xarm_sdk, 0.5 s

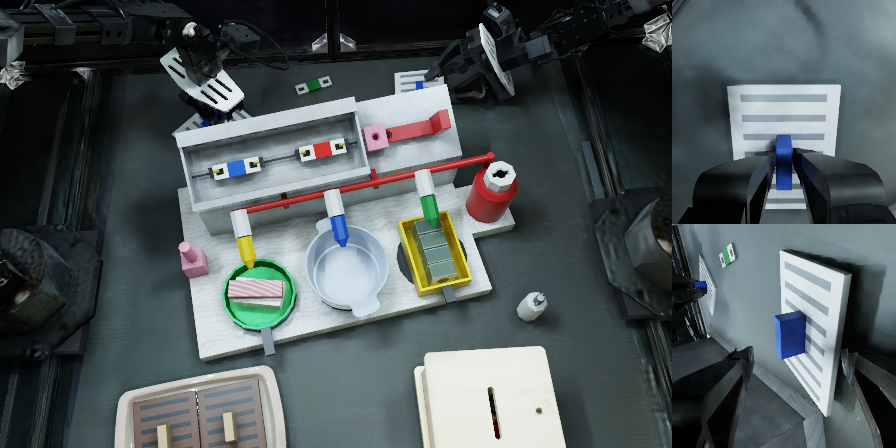R 320 -172 38, 7 85 -53, -4 -53 -85, 58. L 290 214 20, 1 -2 -100, -70 -71 1, 12. Camera -283 18 805, 42 0 -91, -5 -100 -2
right.set_servo_cartesian([319.7, -172.4, 38.0, -121.9, 0.1, -4.7])
right.set_gripper_position(790)
left.set_servo_cartesian([290.2, 213.9, 19.8, 179.7, -1.1, -44.7])
left.set_gripper_position(161)

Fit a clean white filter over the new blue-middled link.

right.set_servo_cartesian([317.6, -203.9, 42.7, -121.9, 0.0, -4.6])
right.set_gripper_position(791)
left.set_servo_cartesian([286.3, 213.8, 27.4, 179.7, -1.2, -45.2])
left.set_gripper_position(0)
